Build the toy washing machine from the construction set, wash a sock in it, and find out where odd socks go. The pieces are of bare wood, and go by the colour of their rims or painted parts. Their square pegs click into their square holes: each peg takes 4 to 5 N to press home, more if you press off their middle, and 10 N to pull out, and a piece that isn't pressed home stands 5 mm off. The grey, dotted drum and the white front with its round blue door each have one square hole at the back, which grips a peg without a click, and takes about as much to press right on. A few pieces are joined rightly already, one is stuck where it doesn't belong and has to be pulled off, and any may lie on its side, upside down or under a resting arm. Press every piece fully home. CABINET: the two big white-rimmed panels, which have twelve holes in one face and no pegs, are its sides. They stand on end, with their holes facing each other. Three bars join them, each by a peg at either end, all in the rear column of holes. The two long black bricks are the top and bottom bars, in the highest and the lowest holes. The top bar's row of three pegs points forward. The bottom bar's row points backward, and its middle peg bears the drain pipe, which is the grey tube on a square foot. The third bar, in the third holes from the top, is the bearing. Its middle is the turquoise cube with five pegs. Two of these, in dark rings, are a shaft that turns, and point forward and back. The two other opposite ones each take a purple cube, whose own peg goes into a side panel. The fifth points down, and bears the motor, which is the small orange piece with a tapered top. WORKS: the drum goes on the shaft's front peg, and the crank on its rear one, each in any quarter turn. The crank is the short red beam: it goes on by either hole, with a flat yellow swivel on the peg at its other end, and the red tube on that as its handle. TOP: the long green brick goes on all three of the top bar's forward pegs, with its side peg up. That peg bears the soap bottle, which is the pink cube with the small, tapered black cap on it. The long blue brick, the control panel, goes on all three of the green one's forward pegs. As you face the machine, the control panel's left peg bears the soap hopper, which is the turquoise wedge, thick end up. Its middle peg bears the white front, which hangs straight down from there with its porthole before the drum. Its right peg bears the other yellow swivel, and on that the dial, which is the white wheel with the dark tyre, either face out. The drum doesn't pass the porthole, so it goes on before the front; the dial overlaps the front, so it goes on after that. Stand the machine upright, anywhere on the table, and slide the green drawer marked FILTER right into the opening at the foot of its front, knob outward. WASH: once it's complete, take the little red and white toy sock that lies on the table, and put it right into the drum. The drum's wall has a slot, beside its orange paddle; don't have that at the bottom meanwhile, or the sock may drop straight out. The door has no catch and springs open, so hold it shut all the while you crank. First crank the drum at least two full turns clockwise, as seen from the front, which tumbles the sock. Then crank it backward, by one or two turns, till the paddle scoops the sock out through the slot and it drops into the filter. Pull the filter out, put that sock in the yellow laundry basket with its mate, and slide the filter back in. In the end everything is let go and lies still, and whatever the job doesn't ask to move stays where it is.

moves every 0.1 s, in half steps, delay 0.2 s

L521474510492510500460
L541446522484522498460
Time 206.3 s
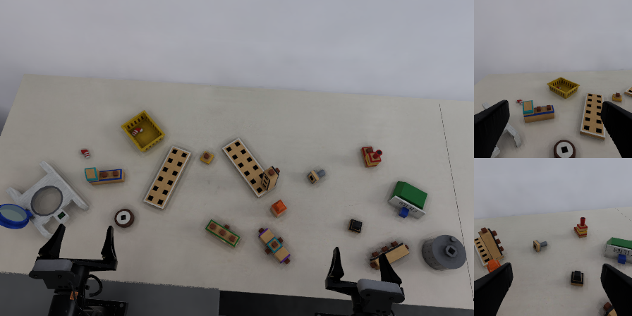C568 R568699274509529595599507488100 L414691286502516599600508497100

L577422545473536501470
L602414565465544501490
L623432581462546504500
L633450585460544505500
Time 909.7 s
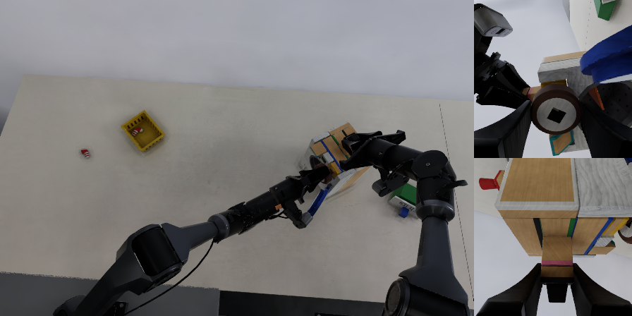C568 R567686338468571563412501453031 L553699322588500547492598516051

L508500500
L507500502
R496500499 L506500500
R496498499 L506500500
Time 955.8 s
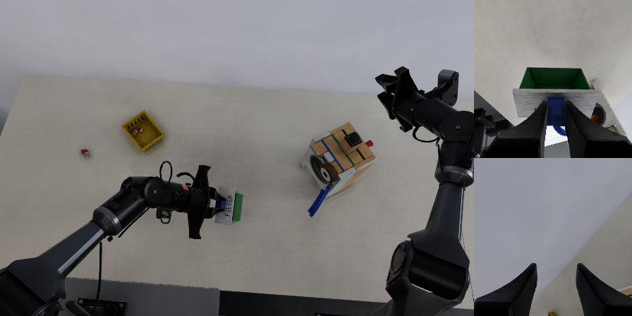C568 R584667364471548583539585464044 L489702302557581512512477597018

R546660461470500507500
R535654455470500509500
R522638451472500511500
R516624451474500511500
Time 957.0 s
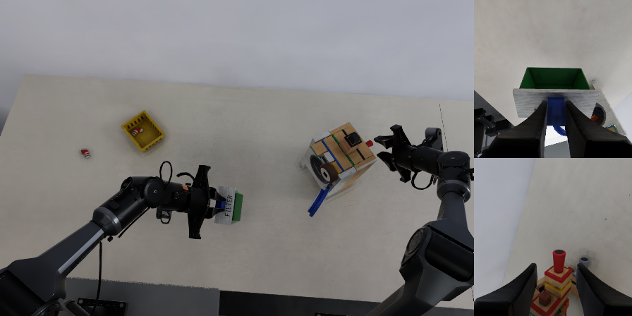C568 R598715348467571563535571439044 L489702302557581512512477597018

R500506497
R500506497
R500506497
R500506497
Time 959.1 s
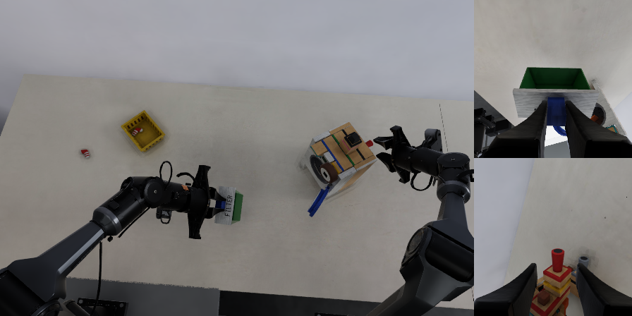C568 R598715348466570563534571439044 L489702302557581512512477597018

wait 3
R491512511
R484522521
R481522524
R481520527
R481514527
R487508524
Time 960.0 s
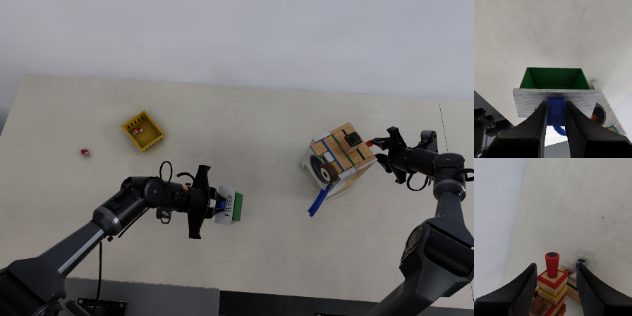C568 R596719349466571562533571437044 L489702302557581512512477597018

R491504522506500497500
R491502522506500497500
R491502522
R490504521
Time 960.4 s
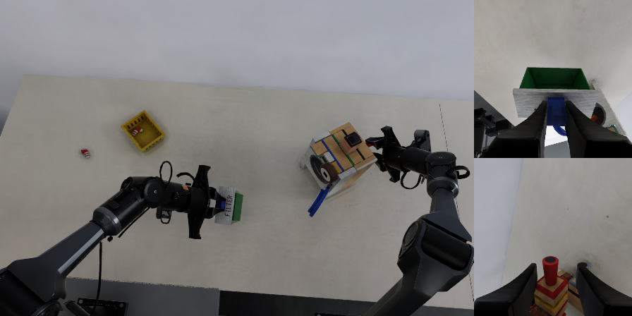C568 R595722351466571562532571437044 L489702302557581512512477597018

R490502521
R491500520
R494496517
R496494513
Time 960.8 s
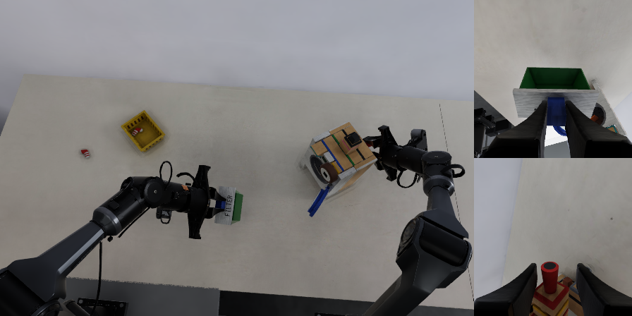C568 R594725353466570562532571437044 L489702302557581512512477597018

R497492511503498497460
R497490511503498497460
R497490511503498497471
R496492510503498497484
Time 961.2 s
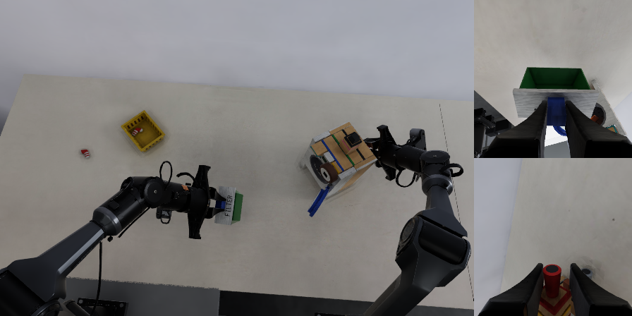C568 R594725354466570562532571438023 L489702302557581512512477597018

R496492510503498497484
R496492510503498497484
R496492510
R496492510
R497492508
R497494506
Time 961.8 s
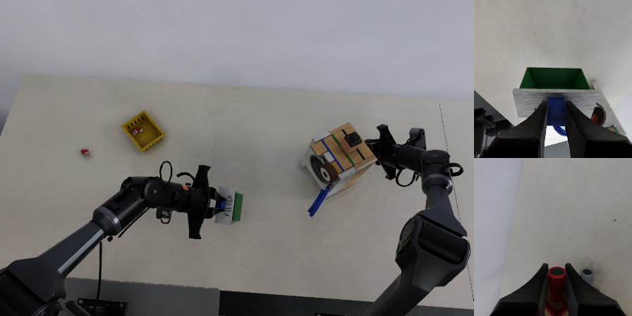C568 R593725354466570563532571438017 L489702302557581512512477597018

R500494503
R500496500
R500496500
R500496500
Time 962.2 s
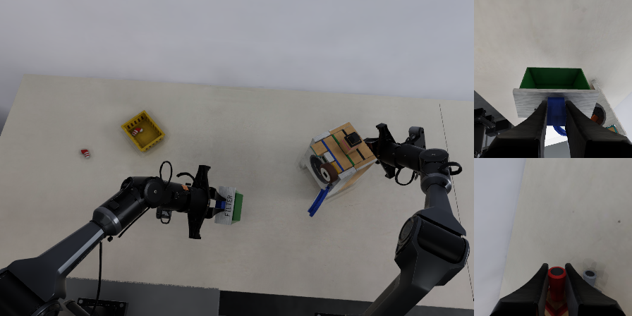C568 R593725355466570563533571438017 L489702302557581512512477597018

R500496500
R500496500
R500496500
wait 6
R504500499 L508502506514506503490
R507502496 L518506513527514505490
R506502497 L524516519542522509490
L527524522549528513490
L531532523556534518490
L534536526562538521490
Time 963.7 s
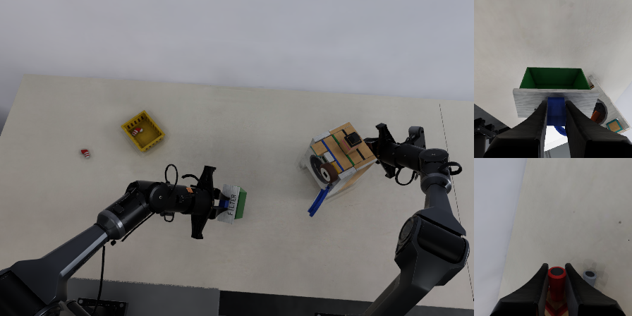C568 R593724355466570563534571439017 L492703304556580519520464591018

L536536526568542521490
L538534527570542521490
L539530526570544521490
L542528526570544521490
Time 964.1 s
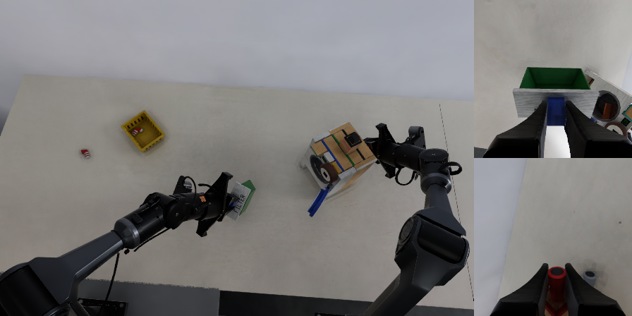C568 R593724355466570563534572439017 L497709306554578533542441569018

L543524525570544521490
L545524523570544521490
L546520519570544518490
L548520518570546518490
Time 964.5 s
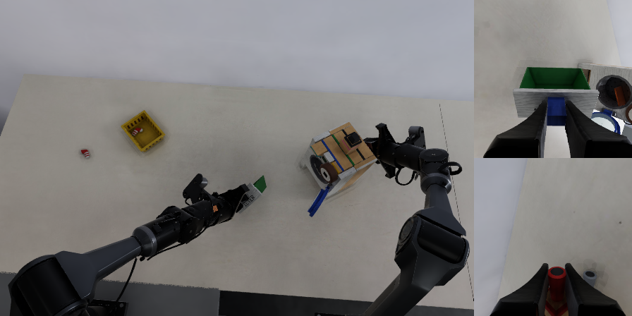C568 R593724355466570563534572439017 L503714310555569546562429532018

L551518515570546518490
L552518514570546518490
L552516514570546518490
L554514512572546517490
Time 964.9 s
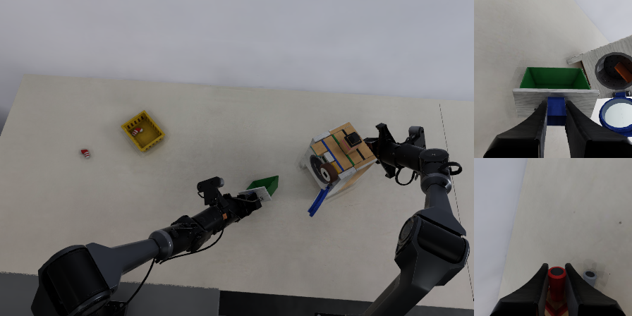C568 R593724355466570563534572439017 L510719312561558554573432490018

L551514515570546515490
L551512515570546515490
L552510516570546515490
L552510516572544514490
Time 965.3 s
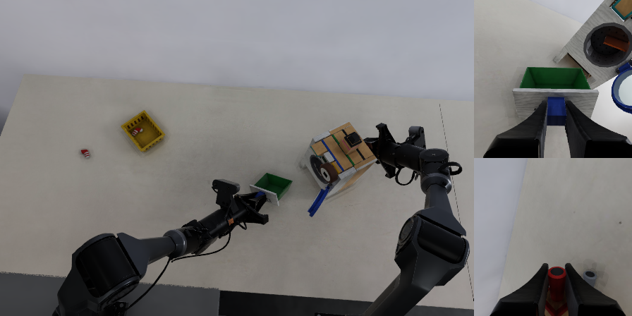C568 R593724355466570563534572439017 L516725314570546556572451450018

L551514512573544512490
L548516506572544511490
L561526511554534506490
L575536517535524502490
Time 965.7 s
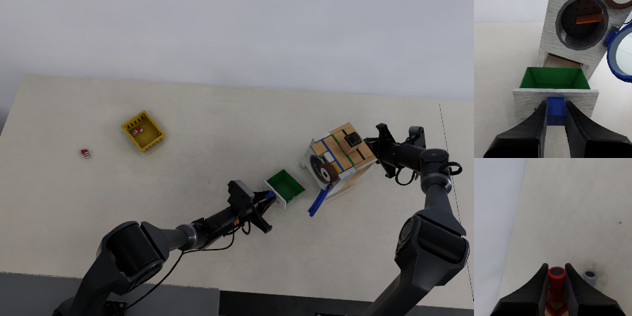C568 R593724355466570563534572439017 L524730315579534551558482421018

L556522515520512497490
L531506506511506497490
L516496496506504497490
L511496495503504497490
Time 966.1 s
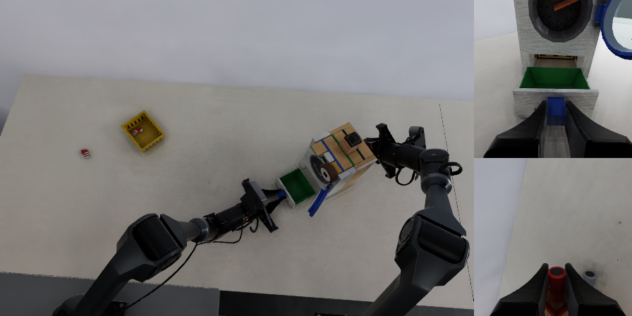C568 R593724355466570563534572439017 L532736319584528546548499412018

L510496496
L510494496
L509494494
L507496496
L507496496
L507494496
L509494494
L507494496
L507494496
L509496494
L507496496
L507494496
L509494494
L507496496
L507496496
L509494494
L507494496
L507494496
L507494496
L507496496
L509496494
L501498501
L497500503501502496490
L496500504
L504498501
L508498500
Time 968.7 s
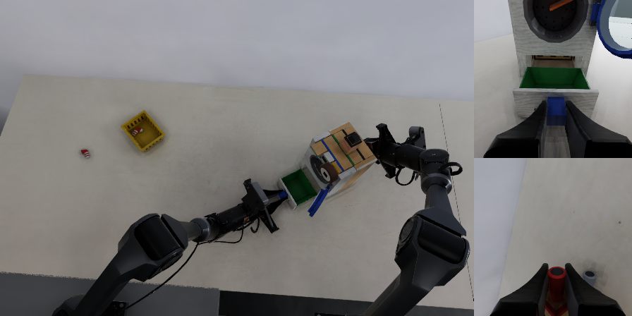C568 R593724355466570563534572439017 L533736318585527545547500412018

L511498500
L511498503
L513498504
L511498503
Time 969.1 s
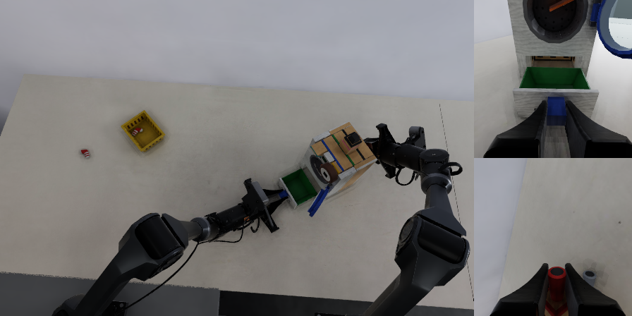C568 R593724355466570563534572439017 L533736318585526545546501411018

L508498500
L506498500
L506498500
L506498500
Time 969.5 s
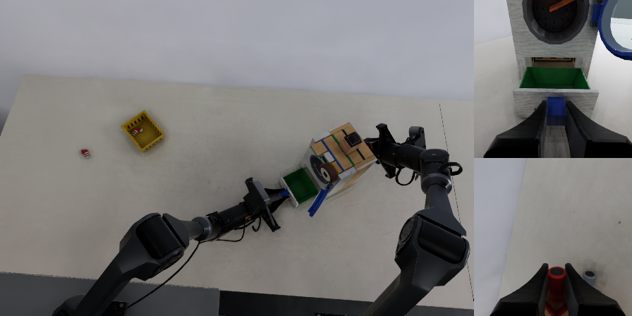C568 R593724355466570563534572439017 L534736319585526545546501411018

L504498499
L504498499
L504500499
L504498499
L504498499
L504498499
L504498499
L504500499
L504498499
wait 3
L503500503
L503500503
L506500506
L510500507
L511498509
L511500506
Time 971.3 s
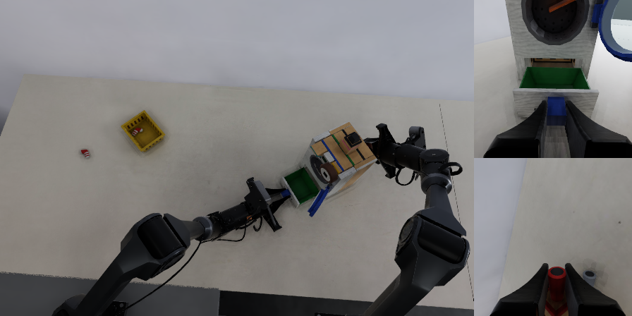C568 R593724355466570563534572439017 L535736319586526545546500411018

L511500506
L514500506
L517500509
L521498510
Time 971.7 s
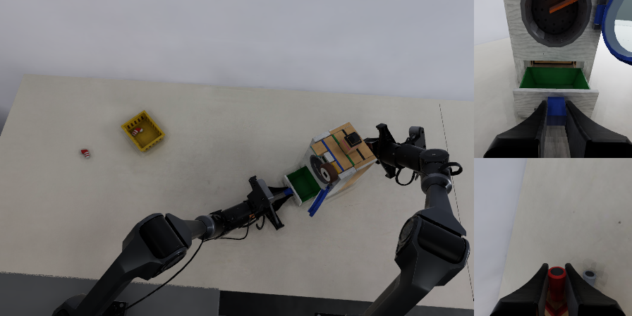C568 R593724355466570563534572439017 L537736320586525545546500411018

L522498512
L521500510
L520500509
L513500507
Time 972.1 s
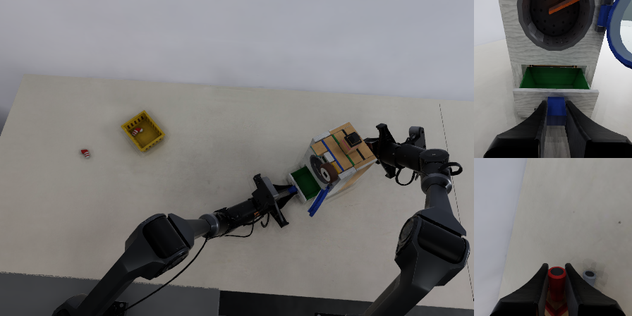C568 R593724355466570563534572439017 L540736322586525545546501411018

L513500507
L513500507
L514500509
L511500506
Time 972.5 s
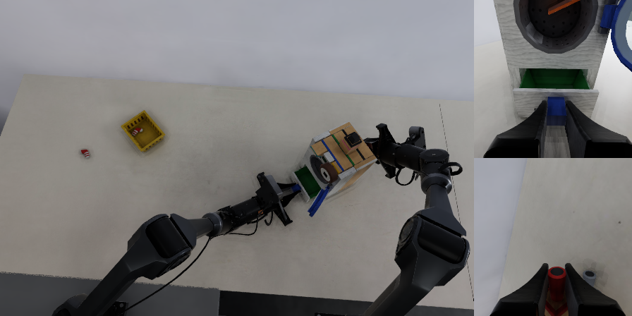C568 R593724355466570563534572439017 L543736323586525545546500411018

L507500504
hold
hold
hold
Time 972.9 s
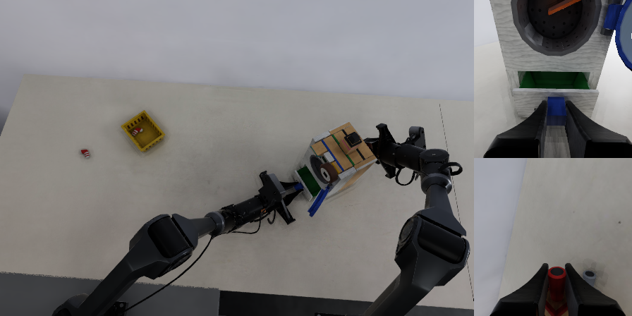C568 R593724355466570563534572439017 L544736324586526545547500411018

hold
L503500503
L506500506499500499490
L511500506
L515500507
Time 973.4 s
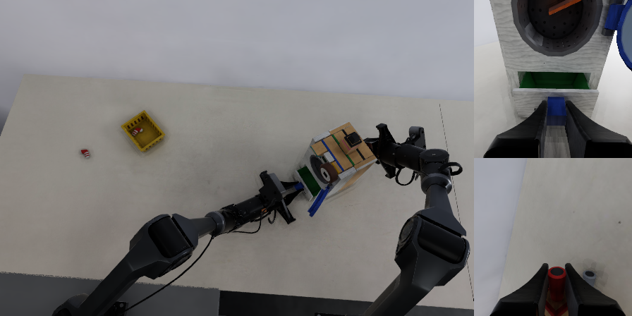C568 R593724355466570563534572439017 L545736325585526545547500412018

L522500509
L527500510
L521500507
L517502506
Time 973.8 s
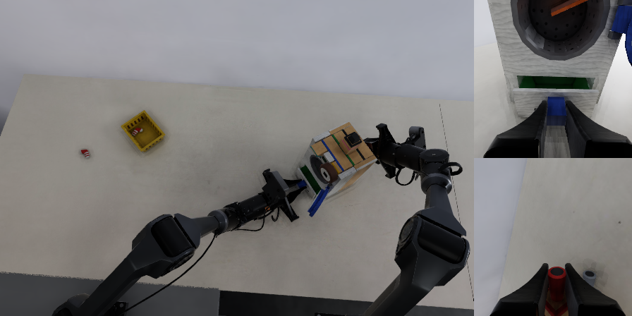C568 R593724355466570563534572439017 L548736326585525546547499412018

L517500506
L514500506
L514502506
L514502503
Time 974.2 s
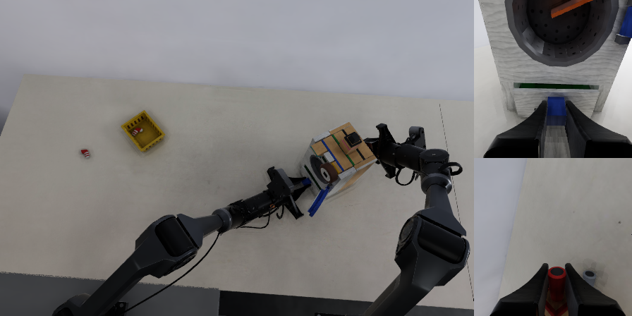C568 R593724355466570563534572439017 L551736328585525546547499412018

L511502503
L510502502
L506502500
L504502499
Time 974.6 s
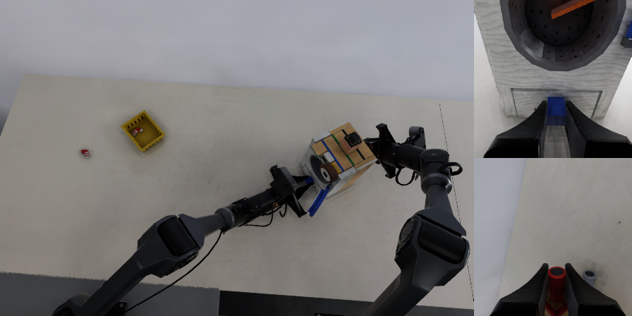C568 R593724355466570563534572439017 L553736329585525546547499412018

L501500499501502501519
L500498497501502501519
L500500497501502501515
hold
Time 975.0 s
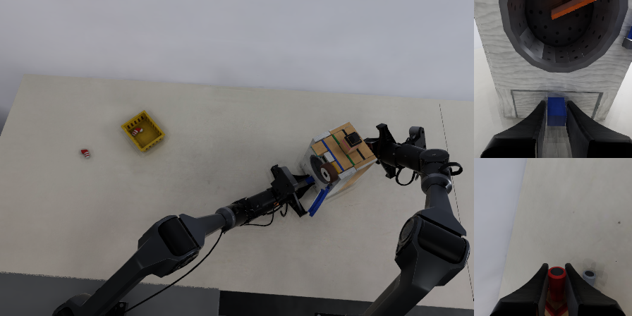C568 R593724355466570563534572439017 L553736329585525546547499412027

hold
hold
L462492487500498500500
L424484476
L380482491494482500500
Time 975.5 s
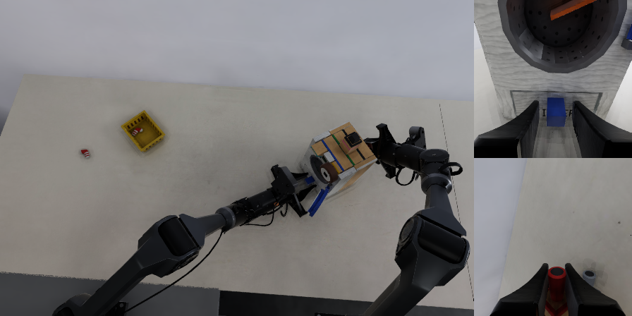C568 R593724355466570563534572439017 L553736329585525545547499412036

L355478520492468497500
L337480539490456498500
L328484541490452501500
L328486536491452503500
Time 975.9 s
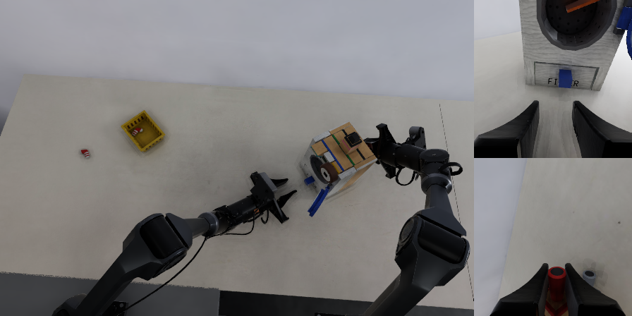C568 R593724355466570563534572439017 L535736326581530551555495416036

L330486534491454506500
L330488534491454506500
L328488533493454507500
L327492529493454507500
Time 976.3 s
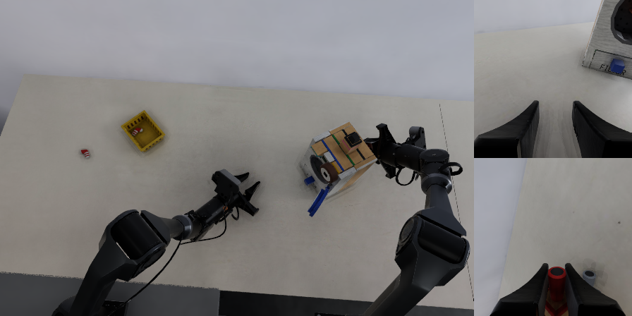C568 R593724355466570563534572439017 L507735331564536567574491434036

L326494527490454507500
L326494524490454507500
L326494524490452507500
L324498520487452507500
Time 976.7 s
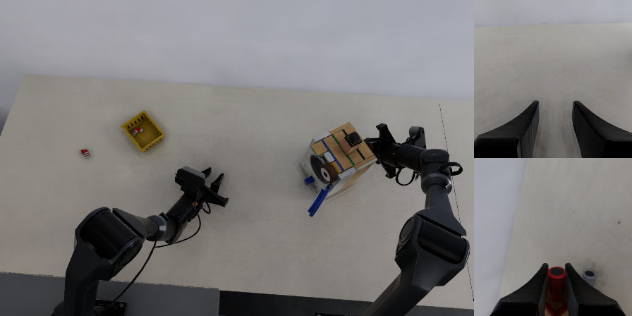C568 R593724355466570563534572439017 L480734335544543579589490455036

L324502517486454508500
L324502514486454508500
L326504510486454508500
L326502510486454508500
